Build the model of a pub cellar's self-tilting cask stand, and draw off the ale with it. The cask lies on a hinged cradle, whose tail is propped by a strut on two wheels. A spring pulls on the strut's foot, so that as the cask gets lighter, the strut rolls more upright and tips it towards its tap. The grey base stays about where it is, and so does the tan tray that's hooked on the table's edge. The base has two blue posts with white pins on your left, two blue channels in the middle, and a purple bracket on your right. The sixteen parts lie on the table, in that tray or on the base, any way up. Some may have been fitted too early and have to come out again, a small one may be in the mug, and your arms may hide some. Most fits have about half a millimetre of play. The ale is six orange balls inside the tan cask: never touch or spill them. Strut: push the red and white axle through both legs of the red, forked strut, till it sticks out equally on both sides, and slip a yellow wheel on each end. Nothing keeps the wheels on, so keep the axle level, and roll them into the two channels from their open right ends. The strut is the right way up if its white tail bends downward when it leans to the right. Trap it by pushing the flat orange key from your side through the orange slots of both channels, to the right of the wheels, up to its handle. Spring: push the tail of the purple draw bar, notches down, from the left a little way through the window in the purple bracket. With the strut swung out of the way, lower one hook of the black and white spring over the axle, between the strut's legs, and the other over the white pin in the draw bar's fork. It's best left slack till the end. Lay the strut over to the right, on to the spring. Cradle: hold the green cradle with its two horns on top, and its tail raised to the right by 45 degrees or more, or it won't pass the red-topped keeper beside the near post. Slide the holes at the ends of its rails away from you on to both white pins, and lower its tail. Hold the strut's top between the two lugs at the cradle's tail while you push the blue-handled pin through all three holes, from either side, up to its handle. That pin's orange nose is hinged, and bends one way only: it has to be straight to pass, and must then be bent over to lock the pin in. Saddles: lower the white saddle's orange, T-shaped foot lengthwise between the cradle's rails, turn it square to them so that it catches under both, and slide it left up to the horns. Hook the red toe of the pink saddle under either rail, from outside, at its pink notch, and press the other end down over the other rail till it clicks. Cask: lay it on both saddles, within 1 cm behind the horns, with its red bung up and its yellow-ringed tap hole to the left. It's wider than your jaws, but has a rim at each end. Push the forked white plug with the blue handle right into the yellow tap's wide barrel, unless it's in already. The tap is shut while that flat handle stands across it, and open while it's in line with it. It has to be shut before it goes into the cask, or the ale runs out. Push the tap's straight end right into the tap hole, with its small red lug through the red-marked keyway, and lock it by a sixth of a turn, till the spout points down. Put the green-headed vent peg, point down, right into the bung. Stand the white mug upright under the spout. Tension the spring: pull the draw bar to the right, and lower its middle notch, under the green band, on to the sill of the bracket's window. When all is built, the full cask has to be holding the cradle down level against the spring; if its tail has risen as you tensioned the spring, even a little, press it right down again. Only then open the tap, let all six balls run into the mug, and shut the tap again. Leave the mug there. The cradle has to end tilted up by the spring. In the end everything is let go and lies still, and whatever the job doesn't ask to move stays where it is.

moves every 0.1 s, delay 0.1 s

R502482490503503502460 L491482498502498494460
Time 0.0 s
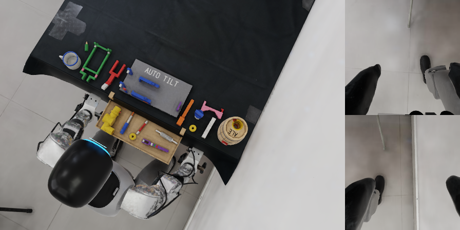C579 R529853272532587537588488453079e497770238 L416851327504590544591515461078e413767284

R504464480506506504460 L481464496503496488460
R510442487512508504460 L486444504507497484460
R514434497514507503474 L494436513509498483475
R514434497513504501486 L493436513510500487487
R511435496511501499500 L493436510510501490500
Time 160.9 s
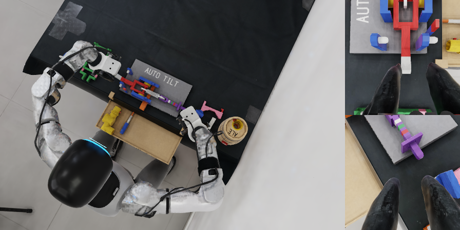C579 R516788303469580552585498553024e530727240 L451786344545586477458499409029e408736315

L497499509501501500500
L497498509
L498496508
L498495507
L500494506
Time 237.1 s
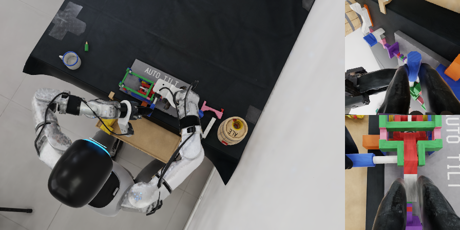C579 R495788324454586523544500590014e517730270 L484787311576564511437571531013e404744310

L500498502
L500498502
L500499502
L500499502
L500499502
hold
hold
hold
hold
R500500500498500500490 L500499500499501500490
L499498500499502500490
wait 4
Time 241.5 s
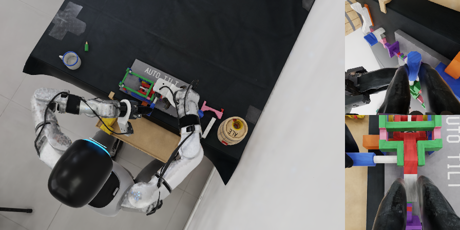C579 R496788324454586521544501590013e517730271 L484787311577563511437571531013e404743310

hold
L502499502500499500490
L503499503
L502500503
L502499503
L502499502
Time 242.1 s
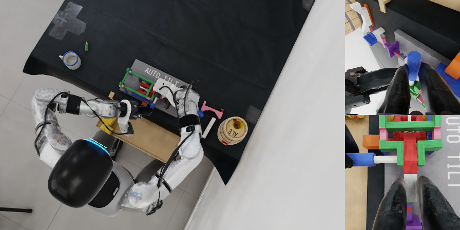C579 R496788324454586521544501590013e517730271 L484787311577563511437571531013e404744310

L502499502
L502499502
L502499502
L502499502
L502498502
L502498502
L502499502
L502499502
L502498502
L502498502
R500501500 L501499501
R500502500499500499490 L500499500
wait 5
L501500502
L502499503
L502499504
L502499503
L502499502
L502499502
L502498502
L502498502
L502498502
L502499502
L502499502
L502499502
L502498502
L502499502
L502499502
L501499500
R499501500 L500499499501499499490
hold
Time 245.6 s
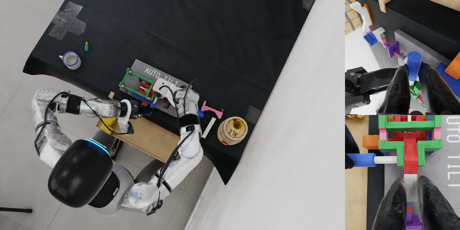C579 R496788324455587521544502590013e516730271 L484787311577563511437571531013e405744310

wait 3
L501499502
L502499503
L502499503
L502499503
L502499502
L502499502
L502498502
L502498502
L502499501
L502499501
L502498502
L502498502
L502498502
L502498502
L502498502
L502499502
L502499503
L502499503
L502499503
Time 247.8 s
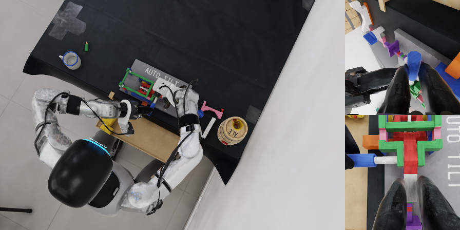C579 R495788324455587521545502590013e516730271 L484787311577563512437571531013e405744310

L502499503
L502498503
L502498503
L502499503
L502499503
L502499503
L502498503
L502498503
L502499503
L502498503
L502498503
L502499503
L502499503
L502499503
L502498503
L502498503
L502499503
L502499503
L502498503
L502498503
L502498503
L502499503
L502499503
L502498503
L502498503
L502499503
L502499503
L502499503
L502499503
L502499503
L502499503
L502499503
L502499503
L502499503
L502499503
L502499503
L502499503
L502499503
L502498503
L502499503
L502499503
L502498503
L502499503
L502499503
L502499503
L502499503
L502499503
L502499503
L502499503
L502499503
L502499503
L502499503
L502499503
L502499503
L502498503
L502499503
L502499503
L502498503
L502498503
L502498503
L502498503
L502499503
L502499503
L502498503
L502498503
L502498503
L502498503
L502498503
L502499503
L502499503
L502498503
L502498503
L502499503
L502499503
L502498503
L502498503
L502499503
L502498503
L502498503
L502499503
L502499503
L502498503
L502498503
L502498503
L502498503
L502499503
L502498503
L502498503
L502499503
L502498503
L502498503
L502498503
L502499503
L502498503
L502499503
L502498503
L502499503
L502499503
L502498503
L502498503
L502499503
L502498503
L502498503500500499490
L502498503
L502498503
L502498503
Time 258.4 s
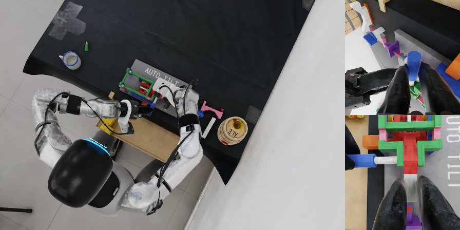C579 R495788324455587521545502589013e516730271 L484787311577563511437571531013e405744310

L502498503
L502498503
L502499503
L502498503
L502498503
L502498503
L502498503
L502498503
L502498503
L502498503
L502498503499500500490
L502498503
L502498503
L502499503
L502499503
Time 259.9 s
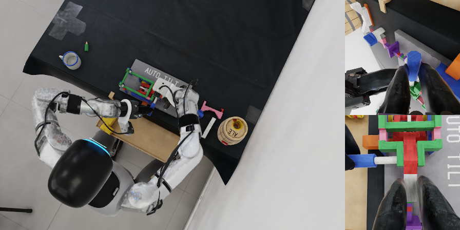C579 R495788324455587521545502589013e516730271 L484787311577563510437571531013e405744310

L502498503
L502498503
L502498503
L502498503
L502498503
L501499503
L502498503
L502498503
L502498503
L502498503
L502498503500500499490
L502498503
L502498503
L502498503
L502498503
L502498503
L502498503
L502498503
L502498503
L502498503
L502498503
L502498503
L502498503
L502498503
L501498503
L502498503499500500490
L502498503
L502498503
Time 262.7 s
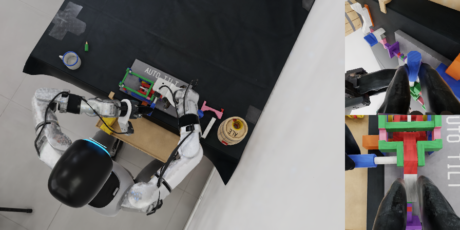C579 R495788324455587521545502589013e516730271 L484787311577564509437571531013e405743310

L502498503
L502499503
L502499503
L502498503
L502498503
L502498503
L502498503
L502498503
L502498503
L502498503
L502498503
L502498503
L502498503500500499490
L502498503499501500490
L502499503
L502498503
L502498503
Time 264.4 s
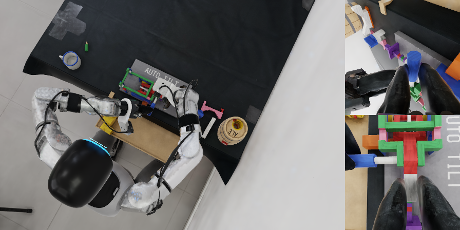C579 R495788324455587521545502589013e516730271 L484787311576564507437571532013e405743311

L502498503
L502498503
L502498503
L502498503
L502498503
L502498503
L502498503
L502498503
L502498503
L502498503
L501499503
R500501500 L501499502
R500501499 L501499502
R501501499 L501499502
L501499503
R502501499 L501499503
R502501499 L501499502
R501501499 L501499502
R502501499 L501499502
R502501499 L501499503
R501501499 L501499503
R501501499 L501499503
L501499502
L501499502
L501499502
L501499502
L501499503
L501499503
L501499503
R501501499500500500514 L501499502
R501501499500500500507 L501499502
L501499502
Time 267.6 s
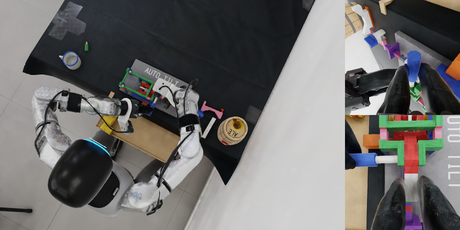C579 R496790322456588518545504589022e516730271 L485786313578562510439572532013e405743311

R498494506 L498505497
R498494505 L498504497
R498495505 L498504497
R498495504 L498504497
R498496504 L498504497
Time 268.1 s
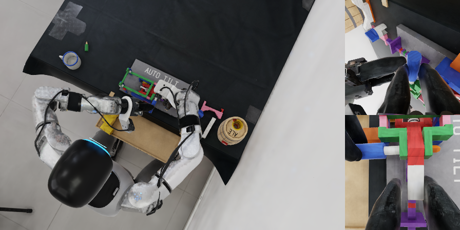C579 R497790322456588519545503589021e517731271 L485786314578562510438572532013e405743311

R499497503 L498503496
R500498503 L498503496
R500499502 L498503496
L499502497
L499502497
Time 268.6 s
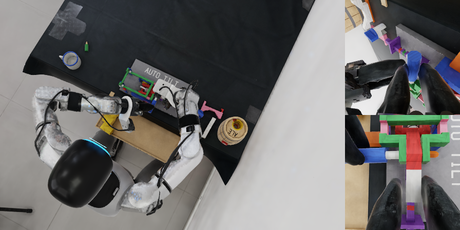C579 R496789323455587519544503590020e516730271 L485786314577562510438572532013e405743311

L499502497
L499501498
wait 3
L501501501
L502501503500501502490
L502501503
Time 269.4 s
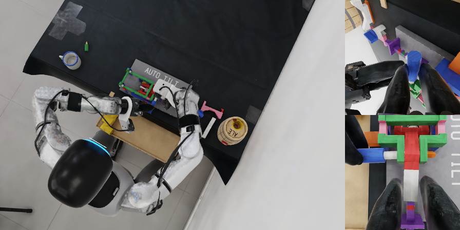C579 R496789323455587519544503590020e516730271 L485787313577564509437571532013e406743311

L502500504
L503500505500501501490
L503499505
L503499504
L502499502
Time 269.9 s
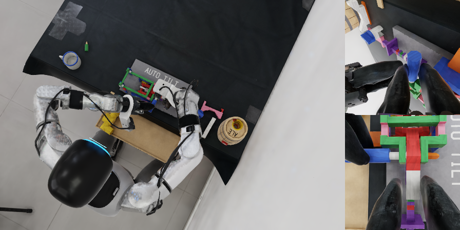C579 R496789323455587519544503590020e516730271 L485787315575565508436570532013e407742312

L502499502
L502499502
L501499502
hold
hold
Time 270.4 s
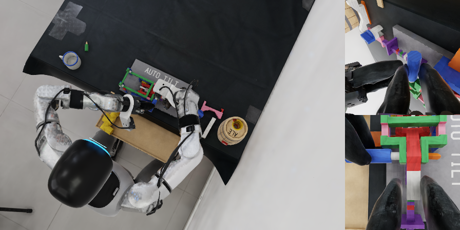C579 R496789323455587519544503590020e516730271 L485787315575565508436570532013e407742312

hold
L502499502
L503499504
L503500504500499500490
L503500504
L503500505501499499490
L503500504
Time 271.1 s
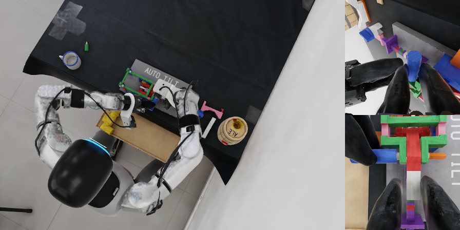C579 R496789323455587519544503590020e517730271 L486787317575565509436570532013e408742312

L502500502
hold
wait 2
R505487498
R509474496
R506472499498506504480
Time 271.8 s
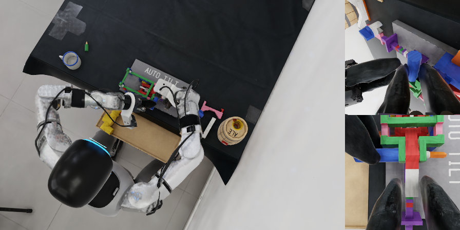C579 R499785323456588521545501589020e517729270 L486787317576565509436570532013e408742312

R499477502497510507480
R496485506496515510492
R496488508497516510500
R496492510497518510500
R496495511497518510500
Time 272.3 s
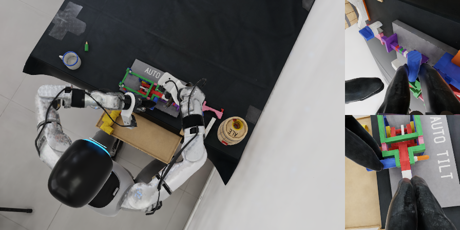C579 R497777325451583525560512579000e518725270 L486787317576565509436570532013e408742312

R496497510497518511500
R497499510496517511500
R497500509496517511500
R497502510496518510500
R497504509497518510500
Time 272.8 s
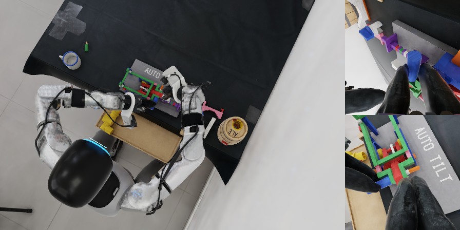C579 R496777329447577535576525560000e517727271 L486787317576565509436570532013e408742312

R496505510497517510500
R496507510497517511500
R496509509497516510500
R498507506498512507500
R497506504499507504500
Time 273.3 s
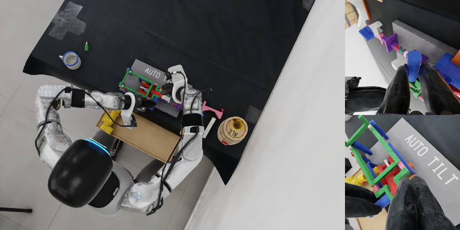C579 R495780333447572544584537540000e516731271 L486787317576565509436570532013e408742312

R497506503499503503500
R496508502499502502500
R497508502
R497508502499502501500
R496507503
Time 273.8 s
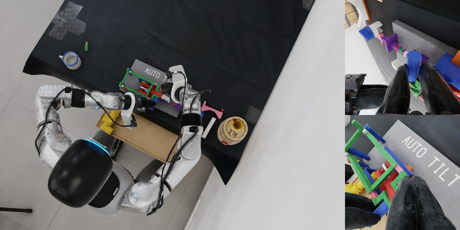C579 R494782334447572546584539536000e515733272 L486787317576565509436570532013e408742312

R498506502
R499504500
R499503499
R499503499
R500503499
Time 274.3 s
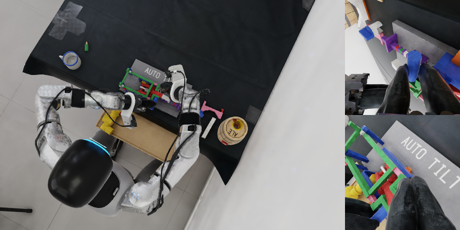C579 R494783335447571546585540535000e514734273 L486787317576565509436570532013e408742312

R499503499
R499502499
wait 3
R499504499500500501500
R499506499
R499506499
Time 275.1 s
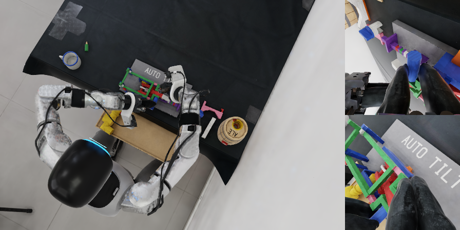C579 R493784335446571546584541535000e514734273 L487787317576565509436570532013e408742312

R500505500
R500506499
R500508499
R500507498
R500505498
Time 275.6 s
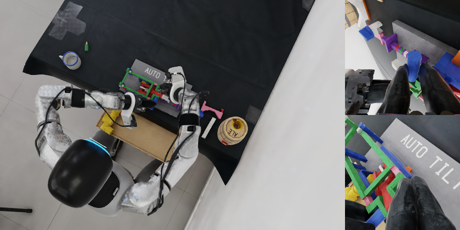C579 R493786335446570547584541535000e513736272 L487787317576565509436570532013e408742312

R500502498
R500502498
R500502498
R500502499
hold
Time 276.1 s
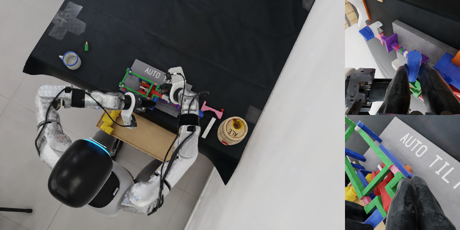C579 R493787335446570547584541535000e513736273 L487787317576565509436570532013e408742312

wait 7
R500503499
R500506499
R500505500
R500506499
R500508498
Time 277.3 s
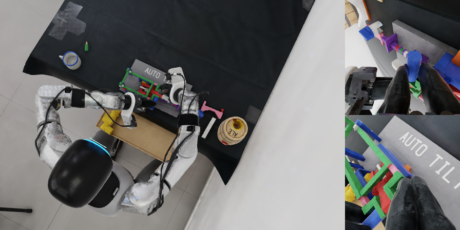C579 R493788335446570547584541535000e513737273 L487787317576565509436570532013e408742312

R501508497
R500510497
R500511496
R500512495
R499510494
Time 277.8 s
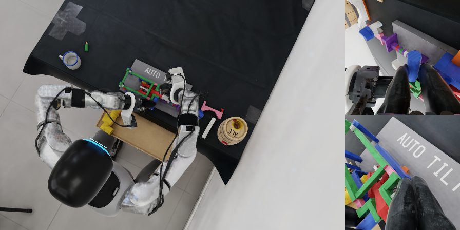C579 R494790335447570548585540535000e512738273 L487787317576565509436570532013e408742312

R498506496
R496504497
R496504497
R496504497
R497503497
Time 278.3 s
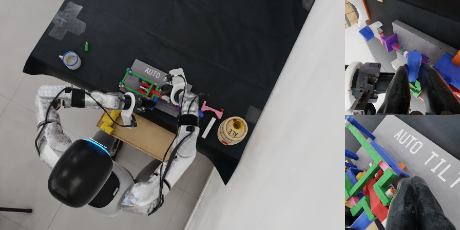C579 R494790335447570548585540535000e512738273 L487787317576565509436570532013e408742312

R498503497
R498502497
R498502497
R497502498
R497502498
R498502498
R499502498
R500501498
R500502498
R500502498
R500501498
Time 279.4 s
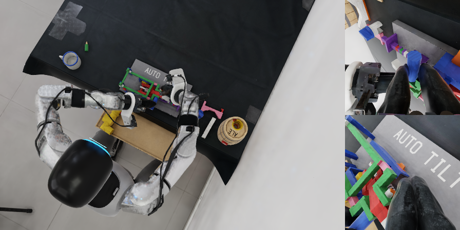C579 R494790335447570548585540535000e512738273 L487787317576565509436570532013e408742312

R500502498
R501495499
R501489501
R502481501
R504475501
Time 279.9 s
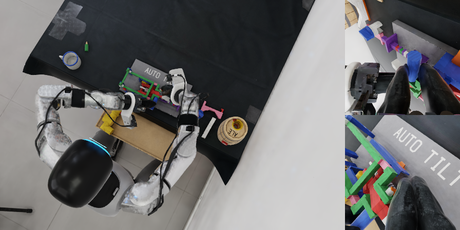C579 R494790334448572545585540534000e513737272 L487787317576565509436570532013e408742312

R508468500
R512463500504501501500
R512469503505502500500
R506479506505502500500
R502486509505502500500
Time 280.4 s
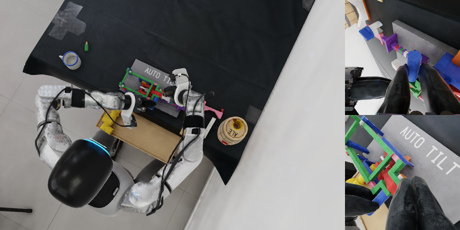C579 R496782330446573542584543534000e517733270 L487787317576565509436570532013e408742312

R505487510506502500500
R506487510506502500500
R506487510506502500500
R505490508504502499500
R503493505503502500500
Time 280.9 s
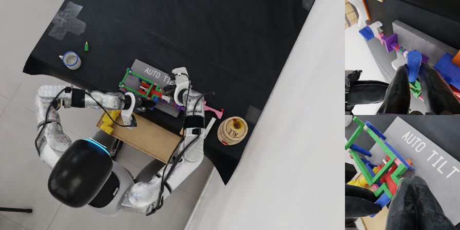C579 R497780332446571545584541535000e517732270 L487787317576565509436570532013e408742312

R502496503
R501498501
hold
hold
R499501500499499500534
R499501500499499500534
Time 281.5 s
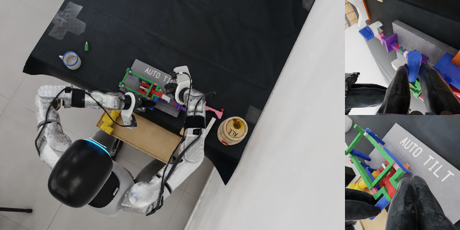C579 R497779333446570547584541535009e517732270 L487787317576565509436570532013e408742312

R501501499499500499525
R502501499500500499506
hold
hold
hold
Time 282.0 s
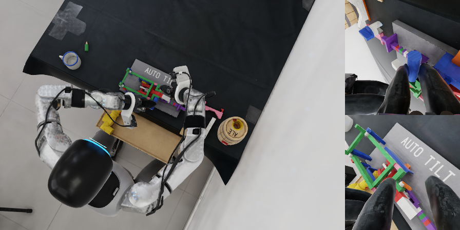C579 R497779333446570546584541535033e517732270 L487787317576565509436570532013e408742312

hold
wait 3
L501499501500499500514
L501499501500499500510
L501499501500499500507
L501498500
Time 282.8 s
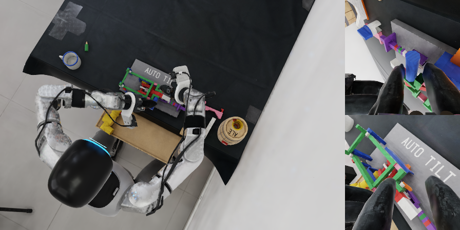C579 R497779333446570547584541535033e518732268 L486787317575565509435570531022e408742312

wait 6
R507498491502506497500 L495493499
R513495482503512494500 L490486499
R514492475505514494500 L486481498
R506490477507513494500 L485481497
R507492478507513494500 L491488496
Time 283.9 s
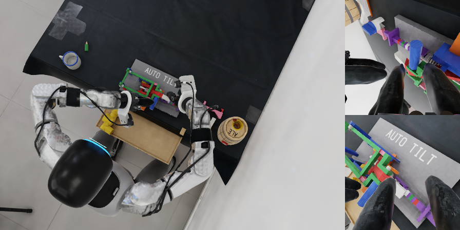C579 R505780325462574556593531521033e525733257 L483781318575565510436570532022e405739312

R509492479508514494500 L496496497
R511493479508514494500 L499501497
R513494478508515493500 L499501499
R513495479508514493500e502505464 L499502499
R513497478508515493500e499505465 L498502500
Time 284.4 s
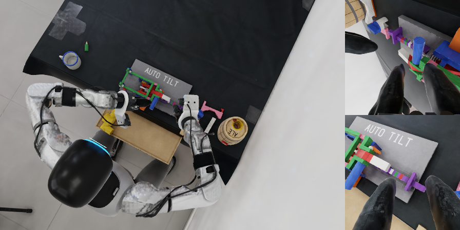C579 R512781313485572568598520501033e529734240 L482779317576565510436570532022e403737312

R515496479509515492500 L499502500
R519494480510515490500
R518497479509515491500
R518500479508515491500
R518501478508515491500
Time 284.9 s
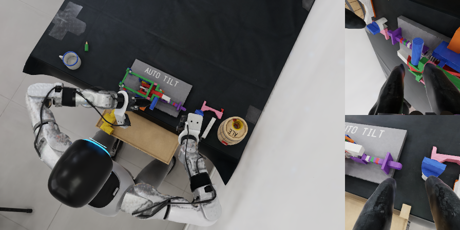C579 R519783302509566575597510479033e528735227 L482780317576565509436570531022e403737312

R518503477508515491500
R517505477507514491500
R515505480506512492500
R512504483505510493500
R509505486504507495500
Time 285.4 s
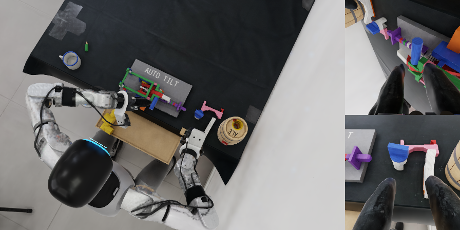C579 R527786293532557576592503460033e526736221 L482780317575565510436570531022e402737312

R507506488502506496500
R506506489501505496500
R503506490501504497500
R502506491500503498500
R502505492500502498500
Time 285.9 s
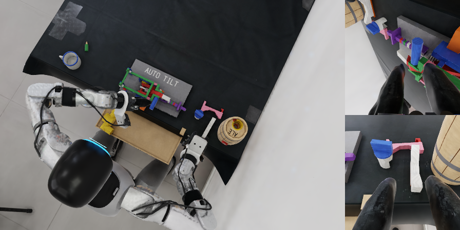C579 R530788290540552575588500453033e525738219 L482780317575565509436570531022e403737312

R502505492500502499500
R501506492500502499500
R501506492500502499500
R500505493
R499503495
